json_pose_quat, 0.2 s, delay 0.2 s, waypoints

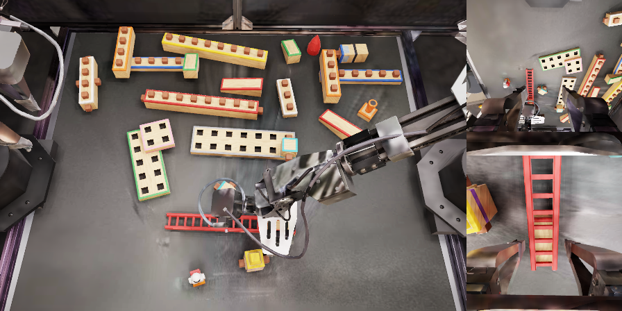R -80 -87 20, 0 -9 -100, 100 -6 0, 46. L -8 288 281, 0 -31 -95, 100 1 0, 49. Camera -254 2 729, 41 0 -91, 1 -100 0
{"right": {"position": [-0.080, -0.087, 0.020], "rotation": [0.031, 0.726, 0.686, -0.032], "gripper": 0.046}, "left": {"position": [-0.008, 0.288, 0.281], "rotation": [0.112, 0.695, 0.701, -0.113], "gripper": 0.049}}

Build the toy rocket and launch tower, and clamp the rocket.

{"right": {"rotation": [0.030, 0.724, 0.689, -0.032], "gripper": 0.000}, "left": {"rotation": [0.111, 0.696, 0.701, -0.114]}}
